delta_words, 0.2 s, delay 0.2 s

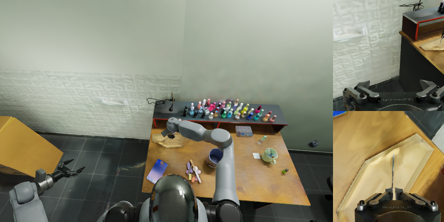R -18 1207 674, -14 96 23, -54 -27 80, 6. L -587 988 376, 39 57 72, 88 0 -47, 102. Camera 1272, -2 78 62, 100 3 0

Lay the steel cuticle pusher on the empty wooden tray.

R left 5 down 23 away 9 cw 3 tipleft 1 close 6
